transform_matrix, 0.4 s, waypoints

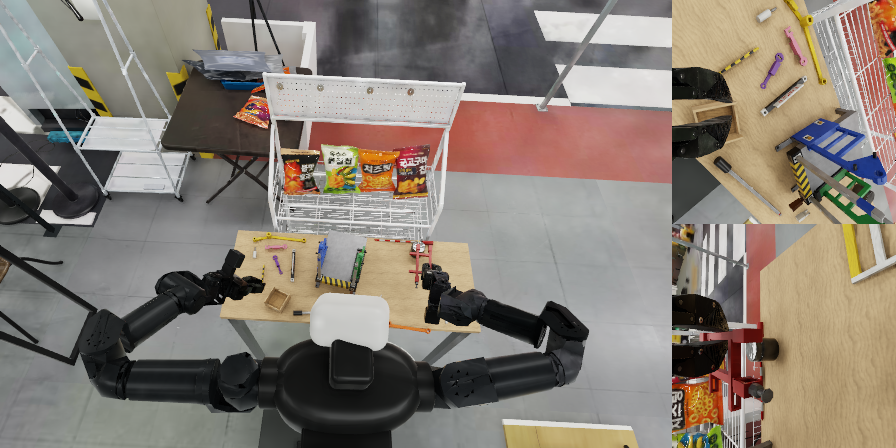R 462 -324 166, 71 -13 -69, 13 99 -5, 9. L 385 285 141, 40 -48 -78, -60 -78 17, 19. Camera -125 42 1408, 52 -1 -85, 2 -100 3
right matrix: -0.690 0.128 0.713 0.462 0.054 0.991 -0.126 -0.324 -0.722 -0.049 -0.690 0.166; gripper: 0.009
left matrix: 0.696 -0.596 0.401 0.385 -0.398 -0.785 -0.475 0.285 0.598 0.172 -0.783 0.141; gripper: 0.019

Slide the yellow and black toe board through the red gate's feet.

right matrix: -0.649 -0.228 0.726 0.451 -0.226 0.969 0.102 -0.196 -0.726 -0.097 -0.680 0.251; gripper: 0.000
left matrix: 0.924 -0.289 0.249 0.397 -0.239 -0.947 -0.213 0.296 0.297 0.137 -0.945 0.110; gripper: 0.017
